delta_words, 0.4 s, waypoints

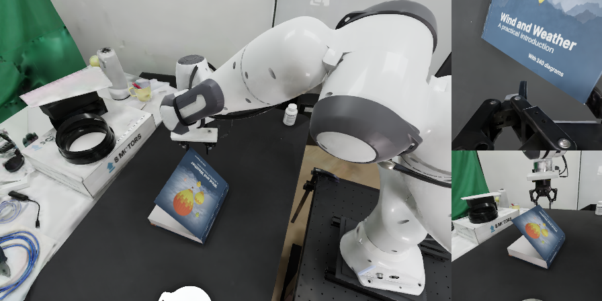R -99 666 593, -3 100 -2, -100 -3 3, 61. Camera 842, 0 75 67, 100 0 0

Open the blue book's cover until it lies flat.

R right 70 up 38 near 59 tipnear 12 cw 2 tipleft 2 close 27
